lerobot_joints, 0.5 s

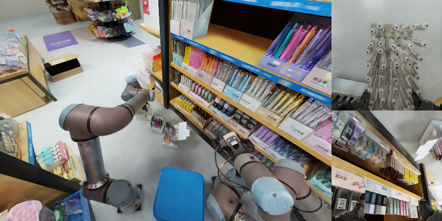R joints 127 -164 136 -113 -128 24, 150 -230 423, 86 -12 -50, 11 99 -5, 88. L joints 73 -64 90 -118 -104 81, 641 184 136, -4 -25 -97, 99 -13 0, 67. Camera -129 68 966, 65 -4 -76, -9 -100 -3
{"right_j1.pos": 127.1, "right_j2.pos": -163.8, "right_j3.pos": 136.0, "right_j4.pos": -112.8, "right_j5.pos": -127.9, "right_j6.pos": 24.5, "right_grip.pos": 100, "left_j1.pos": 73.1, "left_j2.pos": -64.2, "left_j3.pos": 90.0, "left_j4.pos": -118.2, "left_j5.pos": -104.0, "left_j6.pos": 81.0, "left_grip.pos": 77}

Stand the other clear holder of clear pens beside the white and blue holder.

{"right_j1.pos": 127.1, "right_j2.pos": -163.8, "right_j3.pos": 136.0, "right_j4.pos": -112.8, "right_j5.pos": -127.9, "right_j6.pos": 24.5, "right_grip.pos": 100, "left_j1.pos": 74.5, "left_j2.pos": -60.8, "left_j3.pos": 82.6, "left_j4.pos": -106.5, "left_j5.pos": -103.4, "left_j6.pos": 112.6, "left_grip.pos": 31}
